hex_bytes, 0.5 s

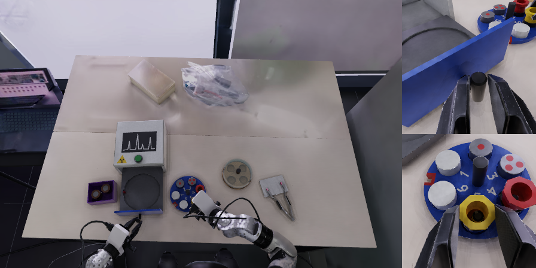R -13 949 194, -56 63 54, 69 0 72, 31. L -206 928 124, 52 37 77, 83 1 -56, 16. Camera 985, 0 90 43, 100 0 0

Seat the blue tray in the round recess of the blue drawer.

87081174D7FF8177FB8958B48147608137FA7F0A53
